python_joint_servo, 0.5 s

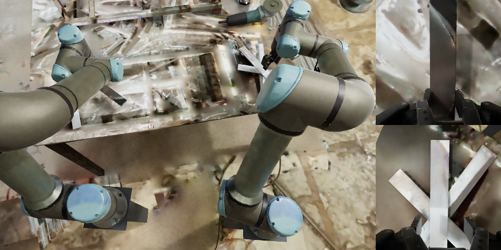R joints 75 -60 89 -119 -90 -52, 667 -350 92, 0 0 -100, -61 80 0, 64. L joints 89 -75 114 -130 -91 -56, 518 424 72, -1 0 -100, -83 56 0, 37. Camera -47 -3 1017, 38 2 -92, 6 -100 1
right.servo_j([1.301, -1.055, 1.545, -2.075, -1.575, -0.907])
right.gripper.move(0.064)
left.servo_j([1.546, -1.303, 1.985, -2.262, -1.582, -0.986])
left.gripper.move(0.037)

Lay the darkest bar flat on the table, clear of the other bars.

left.servo_j([1.342, -1.280, 2.055, -2.356, -1.575, -1.303])
left.gripper.move(0.000)
